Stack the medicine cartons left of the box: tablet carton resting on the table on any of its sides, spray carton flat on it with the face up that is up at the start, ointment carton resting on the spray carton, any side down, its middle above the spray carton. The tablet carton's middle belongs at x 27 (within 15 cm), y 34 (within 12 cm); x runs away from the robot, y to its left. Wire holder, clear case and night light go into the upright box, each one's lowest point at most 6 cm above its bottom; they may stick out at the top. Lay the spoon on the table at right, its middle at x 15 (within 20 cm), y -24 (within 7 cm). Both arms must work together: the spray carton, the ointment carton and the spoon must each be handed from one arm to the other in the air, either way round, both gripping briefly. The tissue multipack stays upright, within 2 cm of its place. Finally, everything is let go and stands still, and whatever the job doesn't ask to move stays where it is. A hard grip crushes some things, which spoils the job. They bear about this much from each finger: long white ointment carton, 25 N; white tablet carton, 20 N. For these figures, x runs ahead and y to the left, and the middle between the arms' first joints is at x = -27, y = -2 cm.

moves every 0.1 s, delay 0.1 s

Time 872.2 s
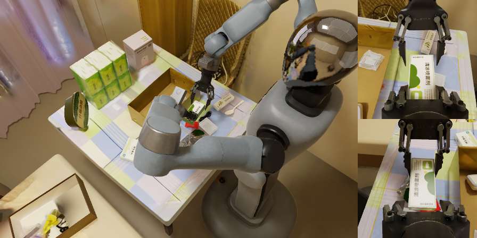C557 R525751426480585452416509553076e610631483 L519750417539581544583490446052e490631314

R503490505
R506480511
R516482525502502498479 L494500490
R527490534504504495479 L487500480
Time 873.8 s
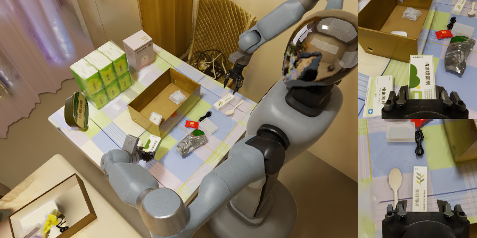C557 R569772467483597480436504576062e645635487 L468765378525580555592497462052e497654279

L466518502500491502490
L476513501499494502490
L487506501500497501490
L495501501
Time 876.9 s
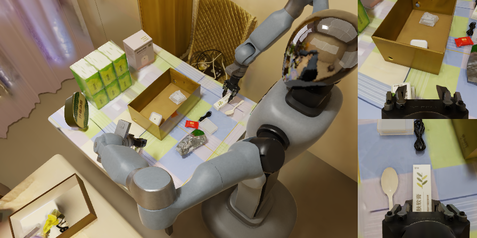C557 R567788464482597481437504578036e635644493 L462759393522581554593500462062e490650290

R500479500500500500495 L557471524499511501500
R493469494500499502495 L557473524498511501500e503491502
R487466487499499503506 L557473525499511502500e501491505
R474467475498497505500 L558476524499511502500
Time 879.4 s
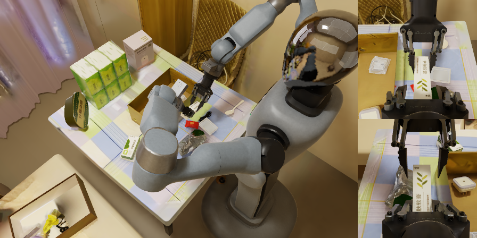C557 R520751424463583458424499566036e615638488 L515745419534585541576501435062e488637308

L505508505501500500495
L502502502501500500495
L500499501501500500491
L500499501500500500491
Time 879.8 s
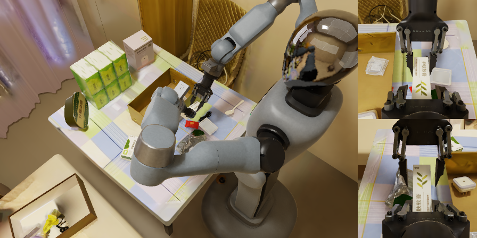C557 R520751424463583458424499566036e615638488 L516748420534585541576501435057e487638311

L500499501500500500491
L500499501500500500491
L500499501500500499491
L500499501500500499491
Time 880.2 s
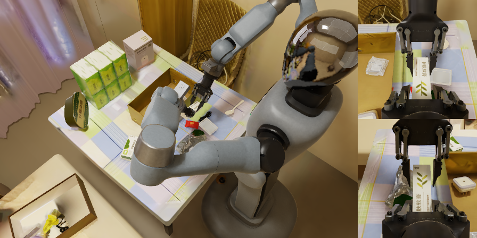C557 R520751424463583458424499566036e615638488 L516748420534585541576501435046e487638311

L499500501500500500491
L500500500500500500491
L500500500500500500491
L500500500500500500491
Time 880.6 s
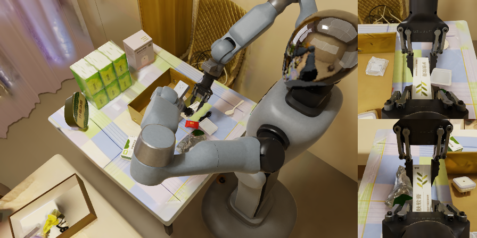C557 R520751424463583458425499566036e615638488 L516748421534585541576501435036e487638311

L500500500500500500495
L500500500500500500495
L500500500500500500495
L500500500500500500506
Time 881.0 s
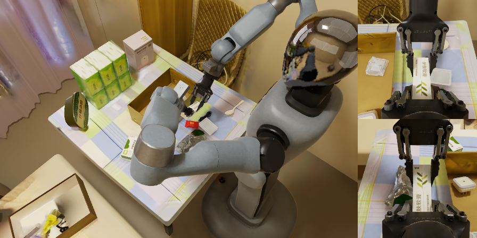C557 R520751424463583458425499566036e615638488 L516748421534585541576501435036e487638311

hold
hold
R500500500500500500531
R500500500500500500531
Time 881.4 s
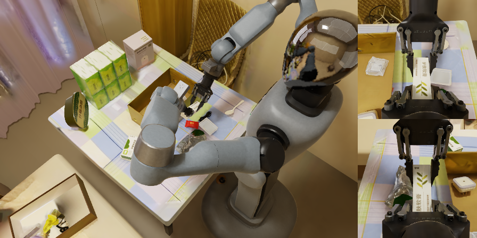C557 R520751424463583458424499566040e615638488 L516748421534585541576501435036e487638311

R500500500500500500523
R501500500500500500507
R505491505
R509482510
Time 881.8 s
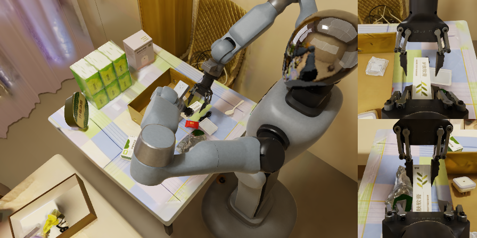C557 R520751424463583458424499565066e616638488 L516748421534585541576501435036e487638311

R511480513500493500514 L493496491
R514484512500486500514 L485493483501500500500
R509494513500481500510 L473490476505496497500
R506503509500477500500 L466490471508493494500
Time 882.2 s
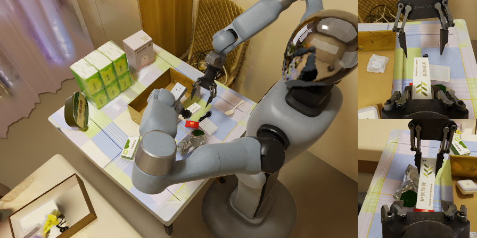C557 R526744427470582452415500553078e620635488 L513746416535583543576501436036e489641303

R504512507501476499500 L455492467513488490500
R503515505501476499500 L450491465517486487500
R503518504500476500500e469517500 L444495462517484486500e536577432
R503520504500476500500e469520500 L442497463516484488500e537574450
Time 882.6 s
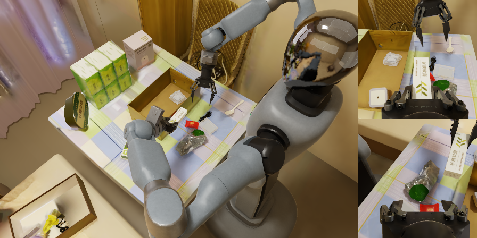C557 R529748428490583445402501519079e610637487 L496742402539567563585499448036e498659277

R504522503501476500500 L440506464512485491500
R503523502501475501500 L440517461508487494500
R504525502501475501500 L444528466502490498500
R504527503501475501500 L446539467496492501500
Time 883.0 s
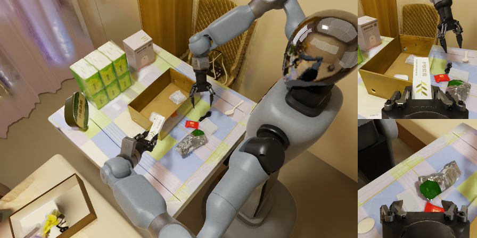C557 R532757429510583445402501482079e597645485 L473745388533551579593497464036e506676266

R504527502501476501500 L456539474493496504500
R504527502501477501500 L463538479492497505500e474466530
R504524501501480501500e483531498 L475529485493498504500e478471527
R503520501501483501500e489532501 L480520486494499504500
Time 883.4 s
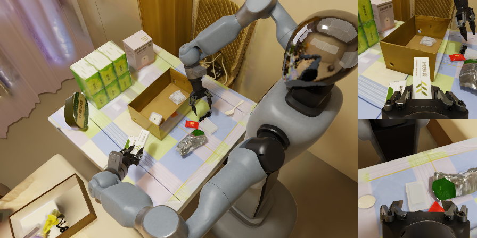C557 R535768429527584454414500449079e586653482 L458760379526559577595498469036e498668273

R502514499500488501500 L490509494
R501510499500492500500 L497505497
R500505500500496500500e498511501
R500502501e502509503
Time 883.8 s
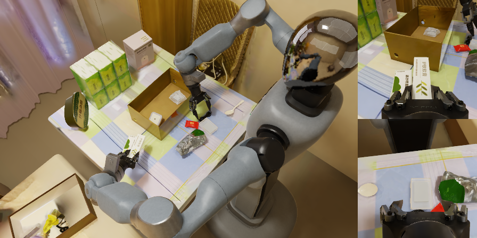C557 R536773429534585459423500436079e582661481 L454763377524562575595500470036e496664277

hold
hold
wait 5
R502507497 L493502506
R505515494 L485504512
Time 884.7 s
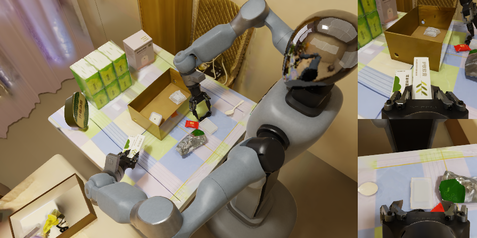C557 R536774429534585459423500436079e583663482 L453763377524562575595500470036e495664279

R508520490 L477507518
R510521489e502522504 L472511519
R509519489e504524505 L480518513
R508517489 L489523504
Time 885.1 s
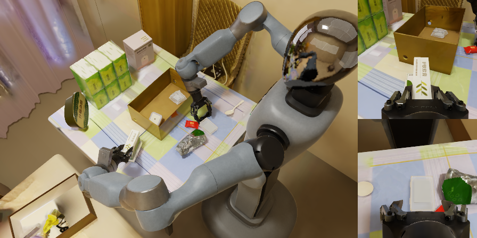C557 R538782427534585460423500436079e583668483 L445766385524561575595500470036e487662292

R506514490 L496521499
R506513492 L498515500
R505508495500499500495e503513502 L499506500500500500523
R503503497500499500495e504511502 L500502499499500500523
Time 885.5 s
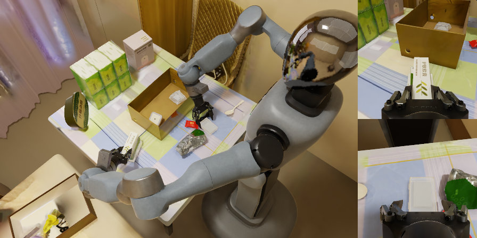C557 R540787424534585459423500436079e584673484 L443773386524562575595500470039e483665298

R500499497499500500491 L499499500500500500517
R500499499500500500491 L499499500500500500505e501503496
R500500499500500500491 L499489496e505500488
R500500499500500500491 L498479491
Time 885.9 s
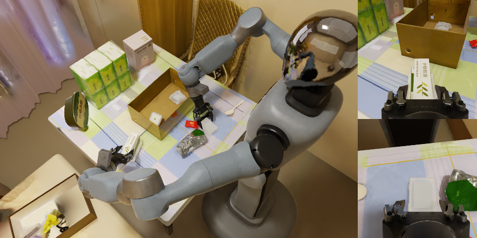C557 R541787424534585459424500435069e584676484 L443773385524562575595499470058e484665296

R500500499500499500491 L494467485
R500500499500499500491 L492462478
R500500499500500500491 L489464472
R500500500500500500491 L488468470
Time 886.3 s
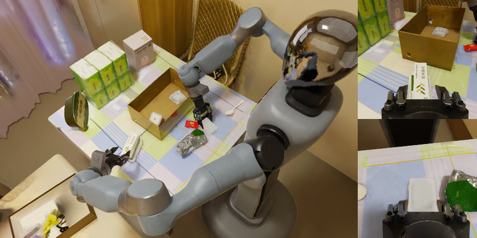C557 R541787423534585459424500435058e584676484 L441761378524562574595499470058e489663288

R500500500500500500491 L489477476
R500500500500500500495e502505501 L490484482
R500488499500500500495e504498503 L496492491
R500476498500500500495 L497497496
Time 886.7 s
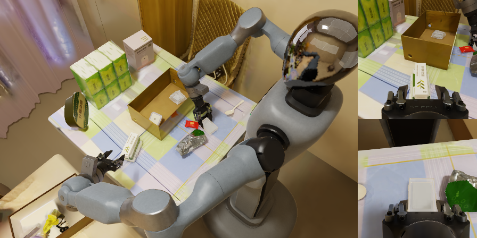C557 R541787423534585460424500435056e585675484 L438752370524562575595500470058e493662282

R495462499500504500506
R493456501500508500500
R486447507500516501500
R481440509500522501500
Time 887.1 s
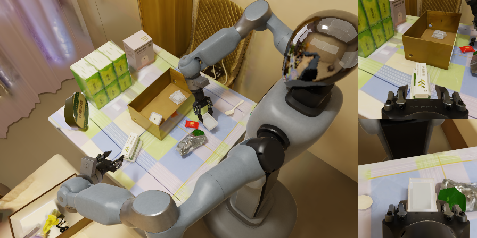C557 R539772423531584456418500443056e589667487 L437752369524562575595500470058e493662281

R471443517500525502500e525461506
R465449521500526502500e521464502
R456462530501527503500
R448470535501527505500
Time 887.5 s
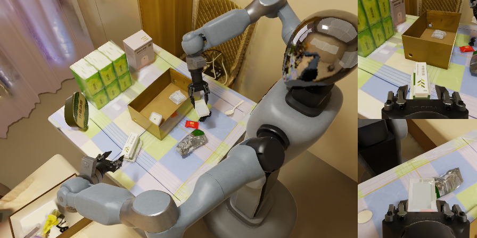C557 R527750429512584448403498476056e598655489 L438752369524562575595499470058e493662281

R448482533500527503500
R448489531499528501500
R453500526499527499500
R456507521499526498500
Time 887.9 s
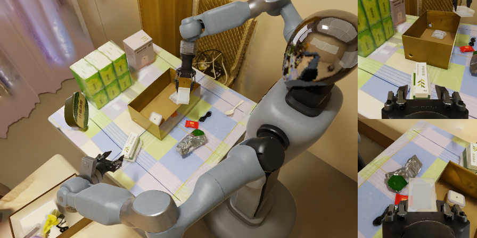C557 R506744441488584448401496515056e600653489 L437752369524562575595499470058e493663281

R464510516499523497500
R469511513499520496500
R478508509499514497500
R484506507499510499500
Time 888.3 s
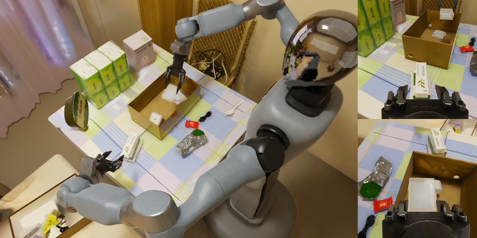C557 R492748447477585452411501545056e596656488 L437752369524562575595499470058e493663281

R491502504500505500500
R497501501
hold
hold
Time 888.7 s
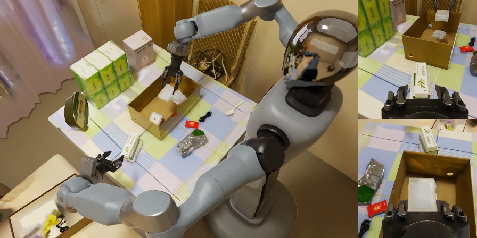C557 R489749448474585453414501550056e594658488 L437752369524562575595499470058e493663281

hold
hold
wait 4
R500507500500500499490
R500515500
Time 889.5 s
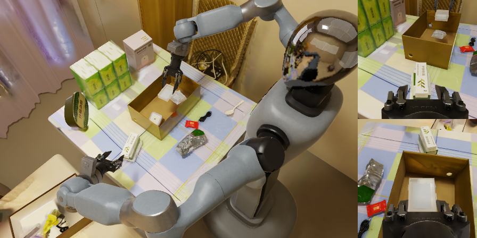C557 R488749448474585454414501550056e594658488 L437752369524562575595499470058e493663281

R501529499
R501538500
R502547499
R500551500
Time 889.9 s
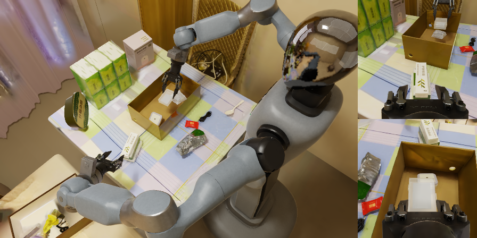C557 R488761448474585454414501550056e592664488 L437752369524562575595499470058e493663281

R501550500
R501546500
R500534500
R500526500
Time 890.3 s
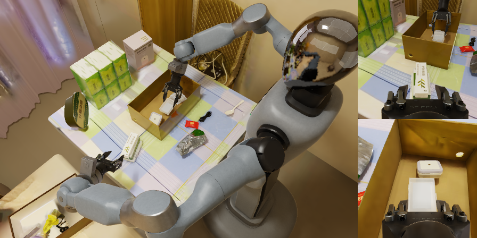C557 R489779448475585453414502550056e588674486 L437752369524562575595499470058e493663281

R499518501
R500515501
R500508500499501500524
R500503500499501500524
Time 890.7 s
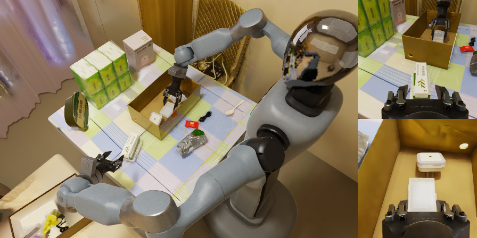C557 R489786448475585453414502551058e587678485 L437752369524562575595499470058e493663281

R500500501500500501519
R500499500500500501506
R500490500
R500481499
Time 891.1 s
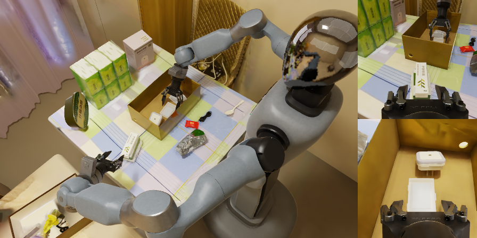C557 R489786448474585453414502551078e587678486 L437752369524562575595499470058e493663281

R499465500
R500456499
R499443499
R500437499
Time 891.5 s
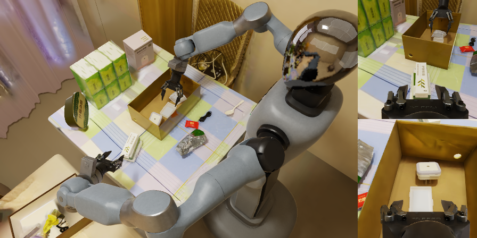C557 R489772449474585453414502551079e590670487 L437752369524562575595499470058e493663281

R509436504
R518440508
R528456513
R531467513
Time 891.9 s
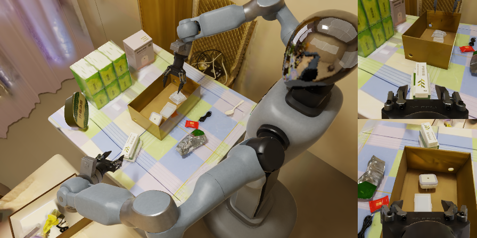C557 R493748451474584453414502551079e599658490 L437752369524562575595499470058e493663281

R527480511
R519486507
R510494502
R505499501
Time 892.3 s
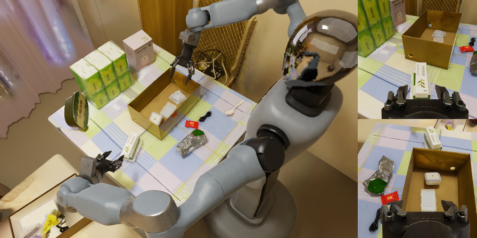C557 R502740455474584453414502551079e609652492 L437752369524562575595499470058e493663281

R502501500
R502501500
hold
hold
hold
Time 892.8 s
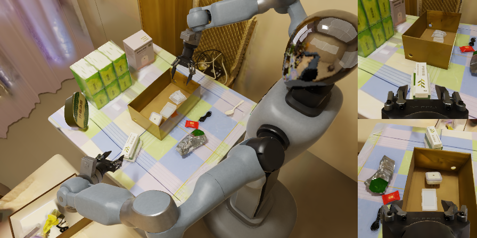C557 R503740455474584453414502551079e610652492 L437752369524562575595499470058e493663281

hold
hold
hold
hold
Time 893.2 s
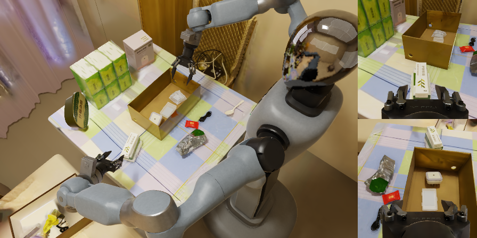C557 R503740455474584453414502551079e610652492 L437752369524562575595499470058e493663281

hold
hold
hold
hold
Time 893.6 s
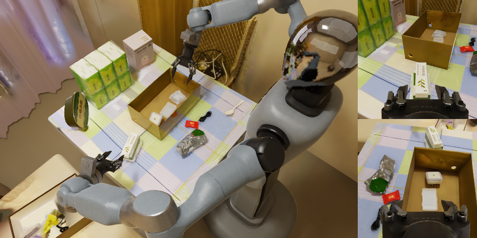C557 R503740455474584453414502551079e610652492 L437752369524562575595499470058e493663281

hold
hold
hold
hold
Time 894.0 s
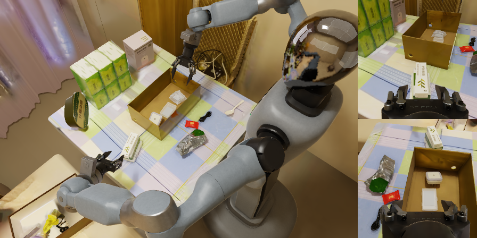C557 R503740455474584453414502551079e610652492 L437752369524562575595499470058e493663281

done
